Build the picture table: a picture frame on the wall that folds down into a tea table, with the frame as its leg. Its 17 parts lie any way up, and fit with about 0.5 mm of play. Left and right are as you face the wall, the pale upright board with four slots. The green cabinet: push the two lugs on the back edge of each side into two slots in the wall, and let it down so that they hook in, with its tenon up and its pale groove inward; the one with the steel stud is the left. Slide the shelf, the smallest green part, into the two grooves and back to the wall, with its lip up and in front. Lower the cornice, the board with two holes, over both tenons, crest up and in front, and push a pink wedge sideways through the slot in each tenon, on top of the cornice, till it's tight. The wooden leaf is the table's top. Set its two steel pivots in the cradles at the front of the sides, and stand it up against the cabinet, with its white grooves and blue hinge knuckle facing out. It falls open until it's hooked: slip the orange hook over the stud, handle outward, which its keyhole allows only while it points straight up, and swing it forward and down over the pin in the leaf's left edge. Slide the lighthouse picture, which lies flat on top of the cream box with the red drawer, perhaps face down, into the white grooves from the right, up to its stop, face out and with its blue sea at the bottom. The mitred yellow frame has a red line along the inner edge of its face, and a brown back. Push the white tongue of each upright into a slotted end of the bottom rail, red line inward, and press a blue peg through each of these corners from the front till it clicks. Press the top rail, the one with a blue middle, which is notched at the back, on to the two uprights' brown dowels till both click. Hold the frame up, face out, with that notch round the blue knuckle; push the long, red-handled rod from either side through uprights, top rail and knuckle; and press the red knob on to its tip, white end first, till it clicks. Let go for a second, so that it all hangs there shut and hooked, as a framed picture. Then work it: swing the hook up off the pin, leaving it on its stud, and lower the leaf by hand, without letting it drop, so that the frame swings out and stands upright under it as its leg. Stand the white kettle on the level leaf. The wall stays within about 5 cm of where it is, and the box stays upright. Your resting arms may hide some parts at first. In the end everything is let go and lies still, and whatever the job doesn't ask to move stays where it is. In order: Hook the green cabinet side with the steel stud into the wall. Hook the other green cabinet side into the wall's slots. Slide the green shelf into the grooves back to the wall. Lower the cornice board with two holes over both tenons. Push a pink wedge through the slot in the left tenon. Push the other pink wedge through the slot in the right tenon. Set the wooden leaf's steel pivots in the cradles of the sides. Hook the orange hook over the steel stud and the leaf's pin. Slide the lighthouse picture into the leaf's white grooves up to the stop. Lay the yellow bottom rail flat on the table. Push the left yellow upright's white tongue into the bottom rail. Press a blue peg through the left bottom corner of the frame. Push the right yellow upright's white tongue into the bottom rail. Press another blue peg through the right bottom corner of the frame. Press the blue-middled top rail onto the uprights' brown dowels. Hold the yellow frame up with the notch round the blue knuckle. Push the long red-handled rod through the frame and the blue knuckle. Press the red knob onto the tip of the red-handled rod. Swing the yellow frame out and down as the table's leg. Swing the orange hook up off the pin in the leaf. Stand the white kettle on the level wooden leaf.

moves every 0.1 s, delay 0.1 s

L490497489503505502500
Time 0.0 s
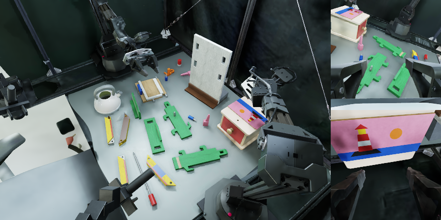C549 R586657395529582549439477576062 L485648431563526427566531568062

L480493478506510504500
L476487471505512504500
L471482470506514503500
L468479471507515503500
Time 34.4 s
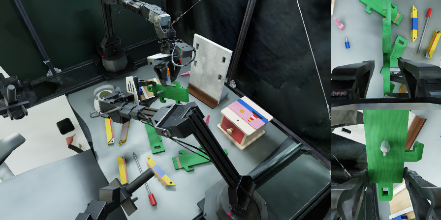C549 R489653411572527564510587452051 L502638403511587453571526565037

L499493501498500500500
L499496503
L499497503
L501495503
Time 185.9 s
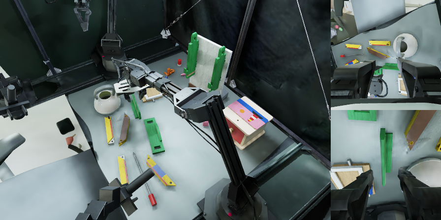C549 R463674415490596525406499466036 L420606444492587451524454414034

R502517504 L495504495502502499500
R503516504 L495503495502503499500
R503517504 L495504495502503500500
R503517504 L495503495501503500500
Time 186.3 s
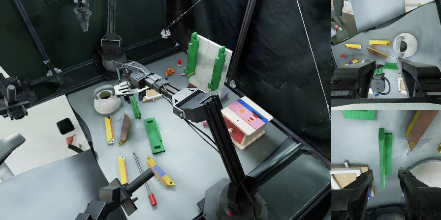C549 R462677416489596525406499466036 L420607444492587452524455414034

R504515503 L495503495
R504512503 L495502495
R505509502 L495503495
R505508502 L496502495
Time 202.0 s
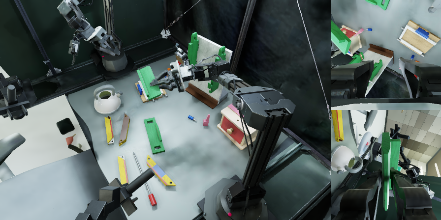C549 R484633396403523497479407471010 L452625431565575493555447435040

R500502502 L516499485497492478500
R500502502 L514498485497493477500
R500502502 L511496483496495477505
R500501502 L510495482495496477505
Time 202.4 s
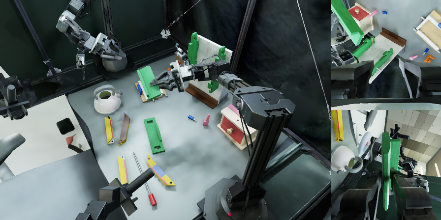C549 R484633396403523497479407471010 L458626426582557499546432444042

R500502502 L508494481494498477505
R500502502 L506493480494499476500
R500502502 L503493478493501476500
R500501502 L500492477492503476500
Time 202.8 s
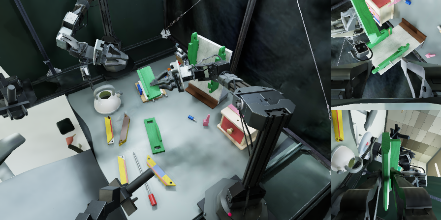C549 R484633396403523497479407471010 L461625420594533499529418451047

R500502502 L497493475491505477500
R500501502 L496494473491506478500
L494496472491508478500
R500501502 L493497472490510479500
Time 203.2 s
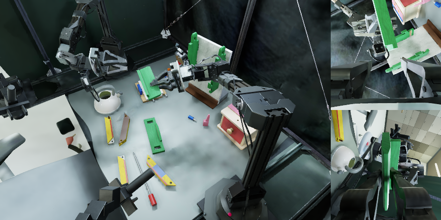C549 R484633396403523497479406471010 L462624411599508493504408460047

L498505469490512480500
L503510469491512482500
L504508478495508487500
L511508488498504493500
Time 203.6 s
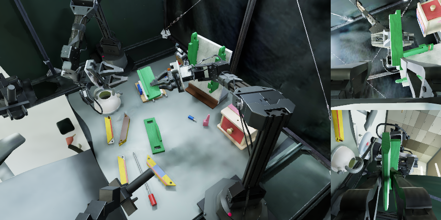C549 R484633396403523497479406472010 L463628402598487482482406470047

L512508494499502497500
L514508496
L512506497
L509504498
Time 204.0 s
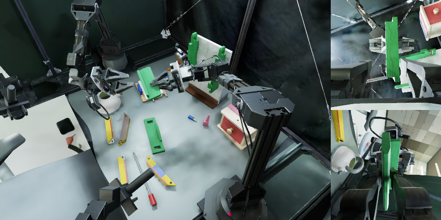C549 R484633396403523497479406472010 L468632400597486481481407470047

L507503499
L505503498
L504502498
L505501499
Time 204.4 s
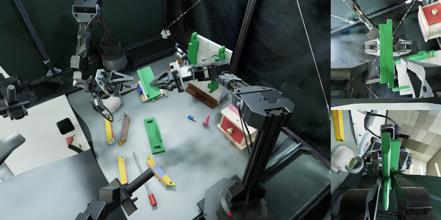C549 R484633396403523497479406472010 L471634400597486481481407470047

L505501498
L503500499
hold
L498497499
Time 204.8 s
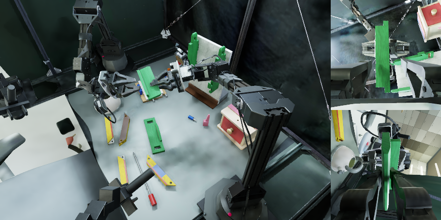C549 R484633396403523497479406472010 L473635399597486481481407470047

L498497500
L497496499
L498497500
L498496499
L498496499
L498496500
L497497499
L497497499
L497496499
L498496500
L498495500
L498497500
L497496500
L498497500
L498497500
L502492501497502501500
L505488502496502502500
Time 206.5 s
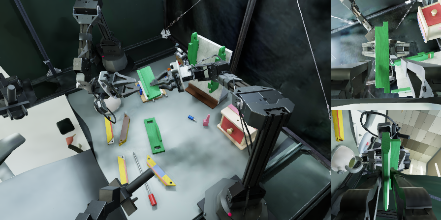C549 R484633396403523497479406471010 L473636399597486480480407470047

L505488503496502502500
L502489502497501501500
L500491502
L498492501
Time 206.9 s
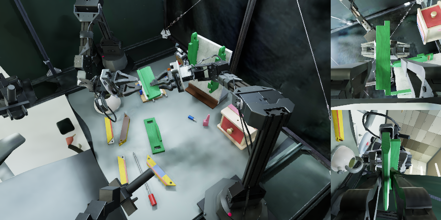C549 R484633396403523497479406471010 L474634399597488480482406472047

L497495501499500499500
L496499501500500498500
L496498500
L496498500
L497498500
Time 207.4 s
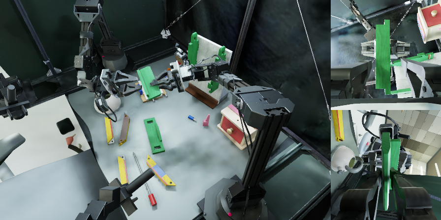C549 R484633396403523497479406471010 L474634400597487481482406472047

L497498499
L496498499
L497498499
L497498500
L497498499
L497498500
L497498500
L497497499
L497497499
L497497499
L497497499
L495496499
L493495498
L493496498
L495497498
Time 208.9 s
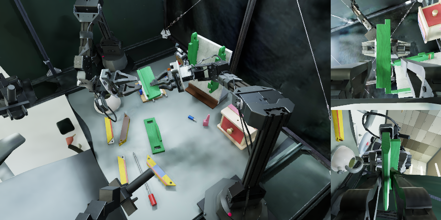C549 R484633396403523497479406471010 L473634400597486480481406472047

L496497499
L497497498
L498497499
L499498500
L499498499
L499498499
L499498499
L498499499
L498498499
L498498499
L498498499
L499498499
L499498499
L499498500
L498498499
L499497499
L499498499
L503497498
L508496497
L511495497
L512496497
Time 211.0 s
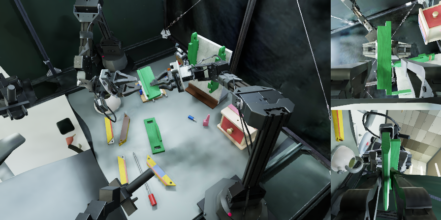C549 R484633396403523497479406471010 L475634399597486479481406472047

L510494497
L509495497
L509495497
L509494497
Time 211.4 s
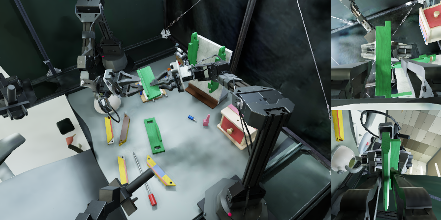C549 R484633396403523497479406471010 L478634399597486479481406472047

L508495497
L505495498
L502495498
L501496499
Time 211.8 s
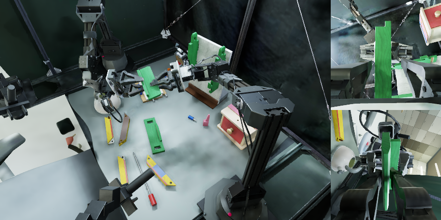C549 R484633396403523497479406471010 L480633398597486480481406472047

L501496499
L501496499
L501496499
L501496499
L501496499
L501496499
L501496499
L501496499
L501497499
L501497499
L500497499
L500497500
L500498500
hold
L500498500
hold
L500498500
L500498500
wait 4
L501499500
L502500500500499499500
L502500500
hold
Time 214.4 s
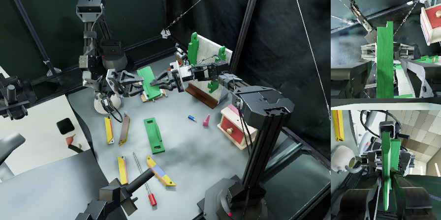C549 R484633396403523497479406471010 L480632398597486480480406472047

hold
L500502500
L499501500
L498501499501501500500
L498502499
hold
L499502500
L499502500
hold
L499502500
L499502500
L499502500
L499502500
L499502500
L499502500
L499502500
L499502500
L499502500
L499504501501500501500
L499505501
L500505501
L500504501
L500504501
L500505501
L499503501
L499503501
L499502500
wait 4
L500502500500500501460
L500501500500500500460
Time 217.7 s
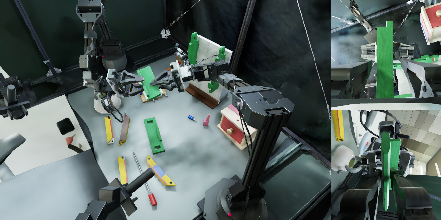C549 R484633396403523497479406471010 L480633398597486480481406472033

L500501500500500500467
L500501501500500500476
L500501501500500500476
L499501500500500500476
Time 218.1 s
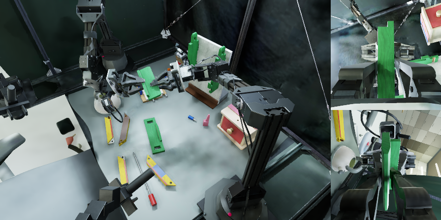C549 R484633396403523497479407472010 L480632398597486480480406472025

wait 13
R500500500500500500523
R500498500501500500523
R500499500501500500517
L500497499
R501503499 L500497499
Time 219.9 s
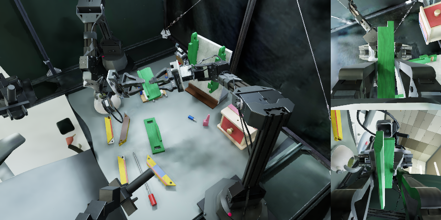C549 R483633396402521497480406472031 L480634398597487481481406471025

R501502499 L500497499
R501502499 L500497499
R501502499 L500498500
R501503499 L500498501
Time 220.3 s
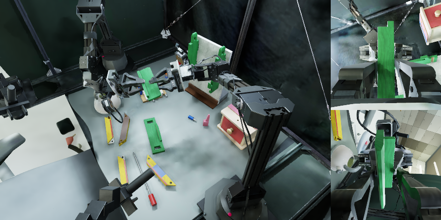C549 R483633396402521497480406472031 L480633398597486480481406471025

R501503499 L500498501
R501502499
L500498501
L500497500
R510500500 L500498500
R518498502
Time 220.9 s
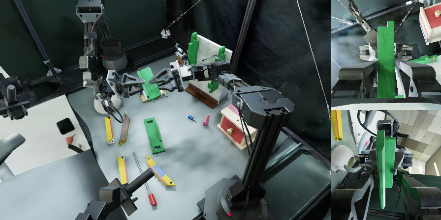C549 R484633396403522496480406471031 L480633398597486480481406471025

R525496504500501500500 L500498500
R526495505500502500500 L500498501
R517496503
R513497501 L500498501
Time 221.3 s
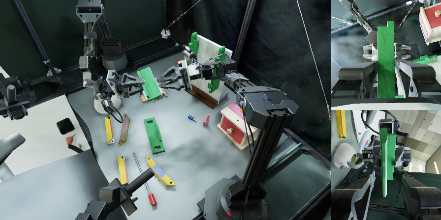C549 R492631398402522498479406471031 L480633398597486480481406471025

R512497501 L500498500
R513497501500501499500
R512497503
R508497502 L500498501
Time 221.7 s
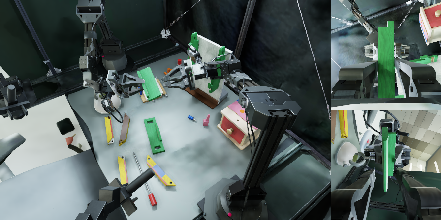C549 R496631398403522499479407471031 L480633398597486480481406471025

R504498501
R502498501
R499499499
R496499498500499500500 L500497500
R494499497500498500500
R493500496
R494500497
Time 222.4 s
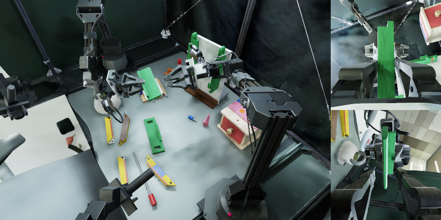C549 R496631397403522498479407471031 L480633398597486480481406471025

R495500497 L500498501
R497500498
R497500499
R497501498
R497499498
R497500499
R497501499
R497500498
R497500498
R497500499
R497500499
R497501499
R497500499
R508499494504498493500
R519497488508497487500
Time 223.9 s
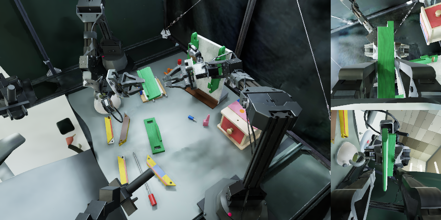C549 R496631396403525497477407470031 L480633398597486480481406472025

R529495487511498483500
R534495489512500482500
R536496490512501481500
R536496490511500480500
